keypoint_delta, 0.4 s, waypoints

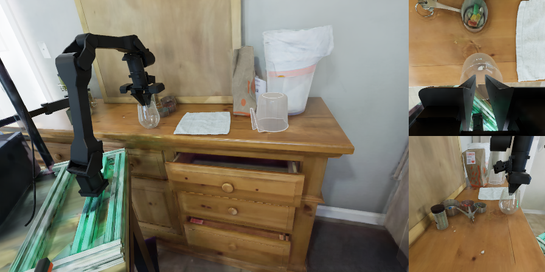R -275 249 820, 1 100 5, 94 0 -34, 17. Camera 351, -5 46 89, 100 10 0

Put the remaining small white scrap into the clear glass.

R468447513499498520509498524
